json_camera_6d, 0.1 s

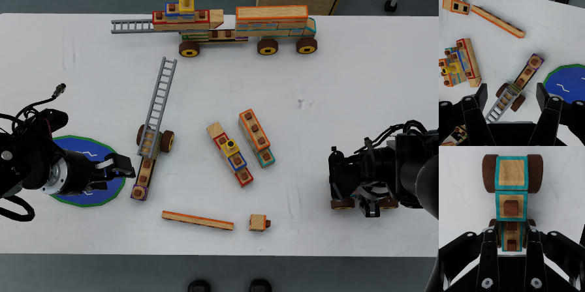R 304 92 952, 9 23 97, 1 97 -24, 32. L -193 62 833, 42 15 90, -87 36 34, 66. Camera 1005, 0 -26 -97
{"right": {"position": [0.304, 0.092, 0.952], "rotation": [0.996, -0.033, -0.085, 0.012, 0.972, -0.235], "gripper": 0.032}, "left": {"position": [-0.193, 0.062, 0.833], "rotation": [0.274, 0.921, -0.276, -0.867, 0.361, 0.345], "gripper": 0.066}}

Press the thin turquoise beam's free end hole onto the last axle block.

{"right": {"position": [0.304, 0.090, 0.952], "rotation": [0.996, -0.033, -0.084, 0.013, 0.974, -0.228], "gripper": 0.047}, "left": {"position": [-0.193, 0.063, 0.833], "rotation": [0.273, 0.921, -0.277, -0.867, 0.360, 0.345], "gripper": 0.067}}
